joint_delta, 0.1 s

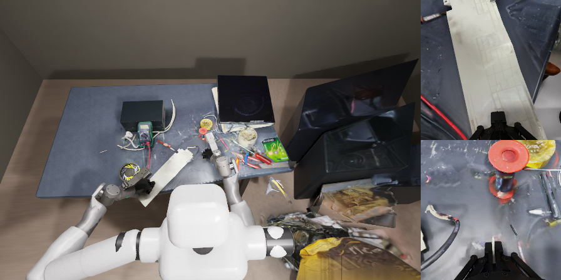R joints 9 -6 -18 -98 -10 61 10, 517 -24 12, 67 29 -68, 40 -92 0, 4. L joints 52 70 -25 -123 -42 23 -30, 325 248 30, 44 -56 -70, -79 -62 0, 0. Camera -86 -1 1211, 49 -3 -87, -3 -100 2

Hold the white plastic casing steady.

R505499496486500521501497
